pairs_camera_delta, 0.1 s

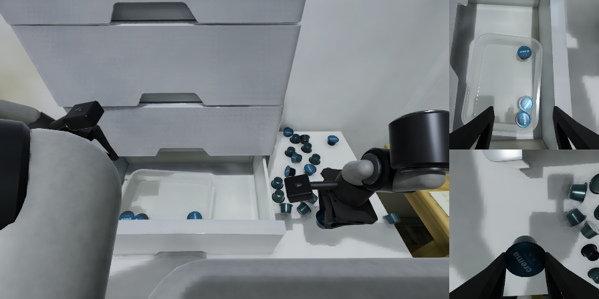R 209 136 451, -6 69 72, 5 -72 69, 36. L -228 35 429, 62 54 57, 1 71 -70, 56. Base. Camera 589, 0 -70 -72

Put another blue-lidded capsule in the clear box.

R: position x=-18 y=-1 z=-5 rotation rx=-1.3 ry=-0.6 rz=+0.2 grip=-2 | L: position x=+0 y=+0 z=+0 grip=-1 | base forward=+0 left=+0 turn_left=+0.0
